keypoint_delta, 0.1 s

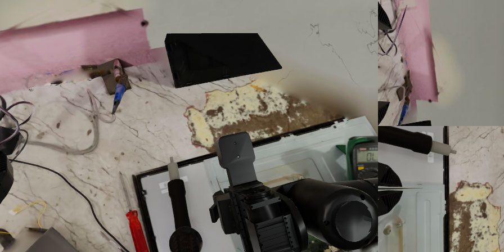R 70 670 237, -14 87 47, 96 0 28, 5. L -326 495 255, 4 25 97, 100 1 -4, 94. Camera 729, 0 86 51, 100 0 0

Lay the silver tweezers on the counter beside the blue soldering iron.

R499492502504498503495498500
